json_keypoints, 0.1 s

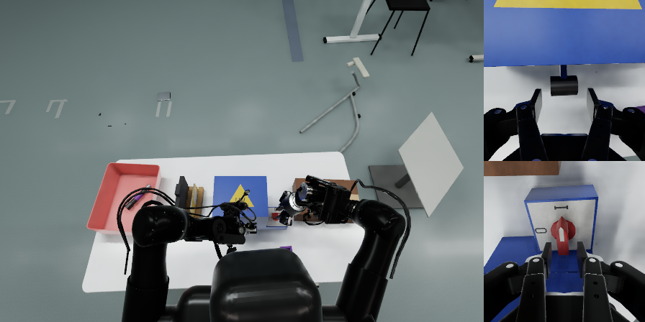R 380 -148 96, 6 31 -95, -99 10 -3, 32. L 307 13 135, 25 -11 -96, -6 -99 10, 54. Camera 32 2 1157, 49 -1 -87, -3 -100 -1
{"right": {"points": [373.1, -184.4, 210.2, 405.3, -150.3, 96.8, 354.1, -145.2, 95.5]}, "left": {"points": [276.7, 26.2, 250.6, 304.4, -23.7, 138.8, 308.7, 49.5, 131.5]}}

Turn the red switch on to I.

{"right": {"points": [373.1, -196.4, 243.3, 406.2, -162.6, 130.0, 354.8, -157.3, 128.4]}, "left": {"points": [276.6, 25.9, 250.7, 304.3, -24.6, 138.9, 308.7, 50.1, 131.5]}}
